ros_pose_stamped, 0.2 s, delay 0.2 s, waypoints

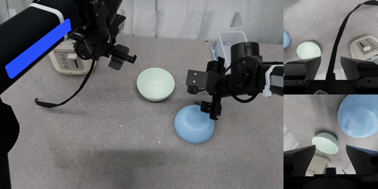R 396 -194 130, 40 39 -83, -92 22 -33, 68. L 423 74 238, 27 -5 -96, 42 90 7, 47. Camera -5 1 748, 54 -3 -84, -3 -100 2
right_pose: {position: {x: 0.3958, y: -0.1941, z: 0.1297}, orientation: {x: -0.623, y: 0.726, z: 0.020, w: 0.291}}
right_gripper: {position: 0.0685}
left_pose: {position: {x: 0.4226, y: 0.0741, z: 0.2375}, orientation: {x: 0.219, y: 0.966, z: 0.005, w: 0.138}}
left_gripper: {position: 0.0466}

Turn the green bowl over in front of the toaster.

right_pose: {position: {x: 0.4142, y: -0.1868, z: 0.1262}, orientation: {x: -0.555, y: 0.788, z: 0.047, w: 0.263}}
right_gripper: {position: 0.0679}
left_pose: {position: {x: 0.4226, y: 0.0733, z: 0.2375}, orientation: {x: 0.218, y: 0.966, z: 0.009, w: 0.137}}
left_gripper: {position: 0.0482}
